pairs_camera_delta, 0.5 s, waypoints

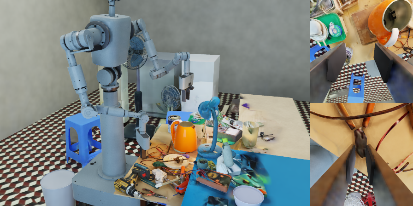R -78 358 1936, 1 94 34, 39 31 -87, 18. L 218 -30 2051, 0 94 35, -53 30 -79, 48. Camera 1017, 0 -94 -34

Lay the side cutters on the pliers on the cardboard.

R: position x=-43 y=+5 z=-26 rotation rx=+0.2 ry=-0.3 rz=+0.0 grip=-18 | L: position x=-3 y=+2 z=-4 rotation rx=-0.2 ry=+0.4 rz=-0.1 grip=-1
